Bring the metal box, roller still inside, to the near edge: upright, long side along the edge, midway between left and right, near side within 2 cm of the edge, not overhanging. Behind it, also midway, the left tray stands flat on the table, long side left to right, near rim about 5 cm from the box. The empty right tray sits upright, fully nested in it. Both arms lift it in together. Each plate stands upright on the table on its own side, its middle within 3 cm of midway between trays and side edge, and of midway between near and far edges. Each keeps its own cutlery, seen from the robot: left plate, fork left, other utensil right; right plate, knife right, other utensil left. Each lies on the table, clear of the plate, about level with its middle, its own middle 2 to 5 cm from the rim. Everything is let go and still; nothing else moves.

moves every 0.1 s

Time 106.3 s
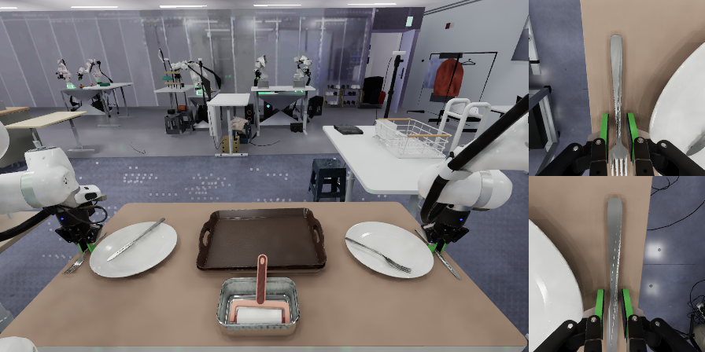C526 R637643405500600506600500500023e606514307 L353643405500600502600500500024e388514311

R500490500 L500490500
R497480498500499500500 L502480499500501500500
R495474496500497500500 L504474499
R484476495499492500507 L512477502499505500506
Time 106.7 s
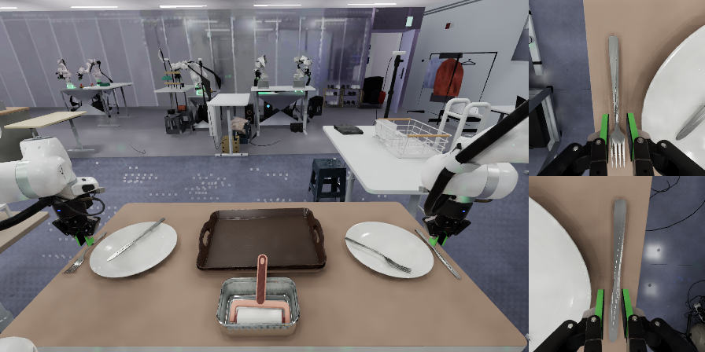C526 R635635404500600506600500504024e607513302 L355635406500600503600500498025e389512307

R476482495499488500507 L519483505499508500506
R468490495499486499505 L524490508499509500500
R468491494499484499500 L523491508499510500500
R481495495499490500500 L514494504499506500500
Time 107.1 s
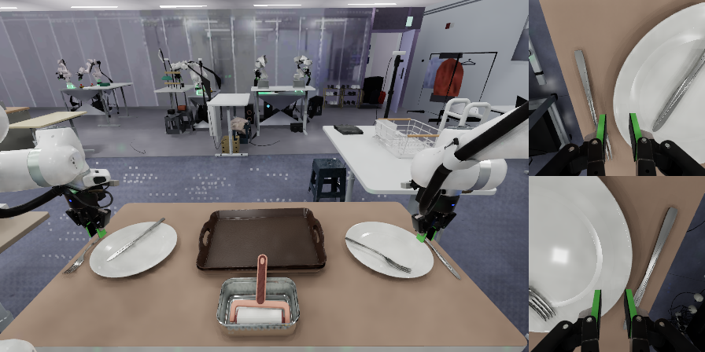C526 R622630402499600504597499525031e606511297 L364630409501600502599500484030e392511305

R480496496499491500500 L514496504499505501500
R474497495499487499500 L519497505499508501500
R473497496499490499500 L520497506499507500500
R476498495499491500500 L518498505500506500500
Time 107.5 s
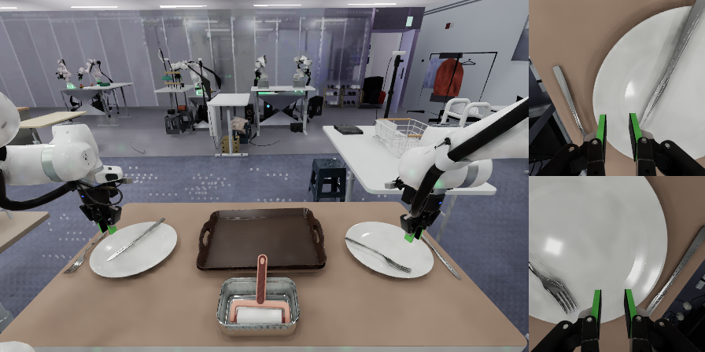C526 R612629401500600503592499539031e605510294 L371629411500600501597500475030e393511306

R476500494499488500500 L517501505500507500500
R471500494500489500500 L521501507499506500500
R471499494500490500500 L522501508499506500500
R474500494499488499500 L519501508499507501500
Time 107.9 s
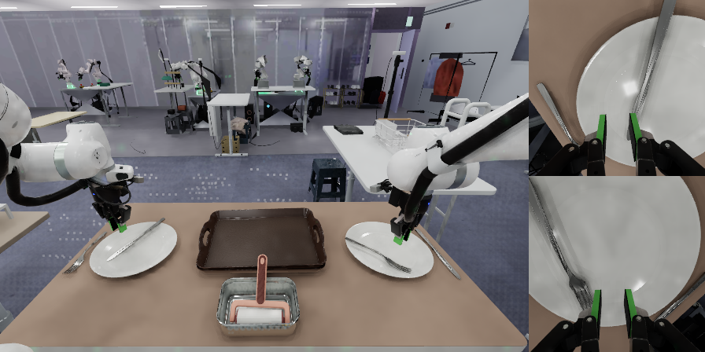C526 R603629398499600502585500552030e604510293 L378629413501600501594500466030e394512307

R472500495499489499500 L520501506500507501500
R477500495500492500500 L517500505499505500500
R485500497500493500500 L511500504499504500500
R485500496500493500500 L511501505499504500500
